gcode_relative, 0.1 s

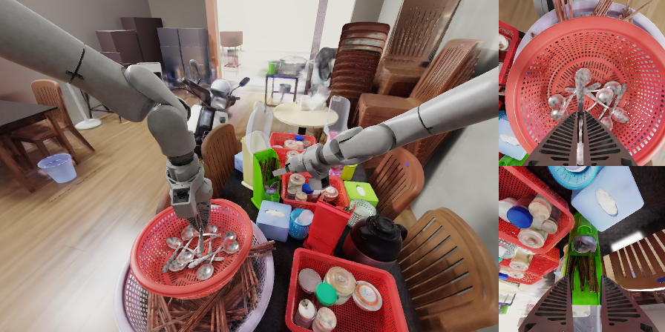R 697 -99 261, 61 40 -68, -55 84 0, 53. L 426 167 257, 1 -5 -100, -14 99 -5, 7. Base. Camera 53 25 746, 81 1 -58, 1 -100 1

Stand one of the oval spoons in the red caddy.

T1 G91 G1 X0.5 Y-0.7 Z1.1 A0.0 B0.0 C0.0 S55.0
T2 G91 G1 X0.3 Y-0.2 Z1.2 A0.0 B-0.2 C0.0 S0.0
